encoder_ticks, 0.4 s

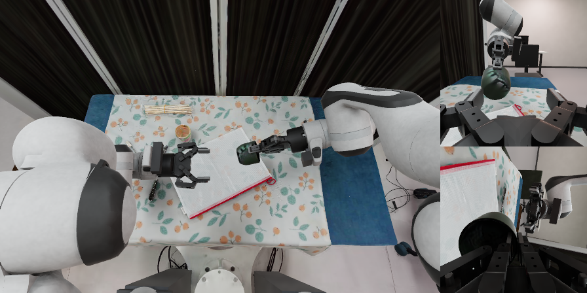R joints -22 24 16 -126 63 102 73, 479 -86 175, -14 94 -31, -13 29 95, 6. L joints -16 27 25 -138 -89 79 118, 428 61 166, 4 -100 -2, -100 -4 1, 85. Camera 189 10 864, 40 2 -92, 3 -100 -1
1793,2316,2232,615,2769,3210,2875,6,1868,2360,2331,474,1033,2949,3392,85

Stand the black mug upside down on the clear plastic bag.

1774,2318,2260,545,2879,3148,2839,0,1875,2374,2323,482,1022,2940,3403,85
